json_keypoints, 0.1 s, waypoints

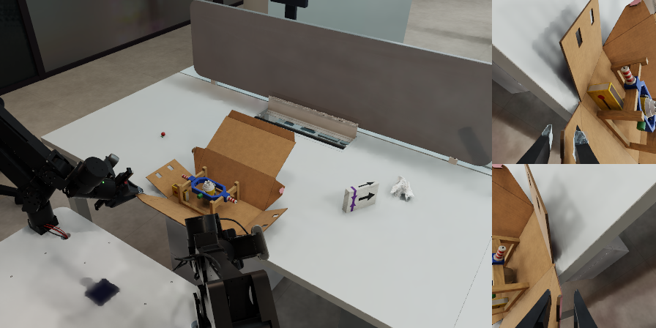R 200 -193 49, 81 18 -56, -38 -57 -73, 19. L 209 159 47, 82 -21 -54, 34 -58 74, 19. Camera -411 -663 833, 67 48 -57, 58 -81 0
{"right": {"points": [103.3, -214.7, 117.0, 207.4, -181.9, 63.5, 192.7, -204.2, 35.4]}, "left": {"points": [110.9, 183.9, 111.0, 215.6, 147.6, 60.9, 202.5, 170.3, 32.1]}}

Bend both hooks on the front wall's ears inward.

{"right": {"points": [103.7, -213.9, 117.5, 208.0, -181.1, 64.6, 194.2, -202.2, 37.4]}, "left": {"points": [112.3, 184.3, 112.1, 216.2, 148.7, 60.5, 203.8, 170.0, 33.7]}}
